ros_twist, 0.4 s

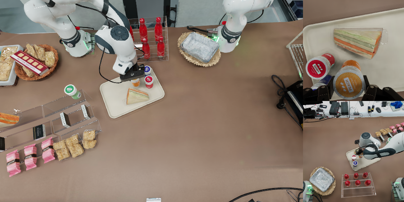R 326 422 130, -2 2 -100, 22 -97 -3, 55. Camera 818 540 949, -38 -3 -92, 4 100 -4

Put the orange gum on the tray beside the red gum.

twist: {linear: {x: 0.001, y: 0.000, z: -0.074}, angular: {x: 0.00, y: 0.01, z: -0.01}}
gripper: {position: 0.016}
